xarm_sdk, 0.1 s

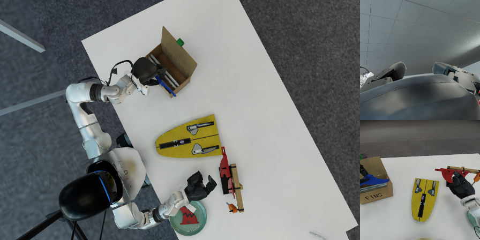R 308 -141 214, 45 57 69, 88 -41 -23, 40, tips -25 57 122, -25 111 123, -53 48 55. L 299 278 211, 31 -41 -85, 94 29 21, 11, tips 22 73 119, 27 101 117, 58 47 55. Camera 298 64 1049, 2 4 -100, 92 -40 0
right.set_servo_cartesian([308.0, -141.3, 213.6, -18.6, -43.4, -102.2])
right.set_gripper_position(354)
right.move_thumb(-24.6, 57.2, 122.5)
right.move_index(-24.9, 111.0, 123.2)
right.move_middle(-53.4, 47.6, 54.9)
left.set_servo_cartesian([299.4, 278.4, 211.3, 166.5, 28.6, 100.4])
left.set_gripper_position(95)
left.move_thumb(21.8, 72.7, 119.0)
left.move_index(26.6, 100.9, 116.6)
left.move_middle(58.0, 47.0, 55.4)

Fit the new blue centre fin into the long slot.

right.set_servo_cartesian([306.3, -115.3, 212.5, -6.6, -48.4, -105.2])
right.set_gripper_position(339)
right.move_thumb(-24.6, 56.9, 122.5)
right.move_index(-24.9, 111.1, 123.2)
right.move_middle(-53.4, 47.6, 54.8)
left.set_servo_cartesian([293.8, 254.0, 231.8, 154.2, 39.2, 90.0])
left.set_gripper_position(0)
left.move_index(26.7, 101.0, 116.6)
left.move_middle(58.0, 47.0, 55.3)
